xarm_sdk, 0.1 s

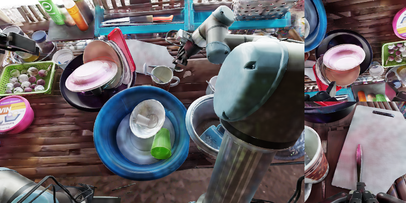R 652 -65 69, 6 47 -88, 100 -4 4, 0. L 377 359 415, 46 0 -89, 2 100 1, 88. Camera 66 -17 768, 46 6 -89, 8 -100 -3
right.set_servo_cartesian([652.4, -64.9, 69.3, 177.2, -28.4, 88.8])
right.set_gripper_position(0)
left.set_servo_cartesian([377.4, 359.3, 414.9, 179.6, 27.6, 178.8])
left.set_gripper_position(850)

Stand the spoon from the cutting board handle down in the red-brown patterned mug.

right.set_servo_cartesian([653.6, -57.4, 58.0, 180.6, -28.0, 86.1])
right.set_gripper_position(4)
